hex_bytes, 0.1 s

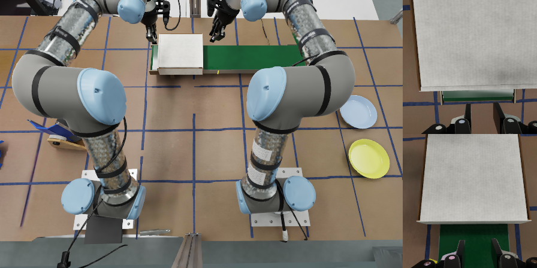R 57 776 715, -37 93 0, -3 -1 100, 33. L -204 786 708, 1 100 0, 1 0 -100, 29. Camera 987, 1 95 31, 100 -1 0

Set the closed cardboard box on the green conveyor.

800800800800800800290800800800800800800343
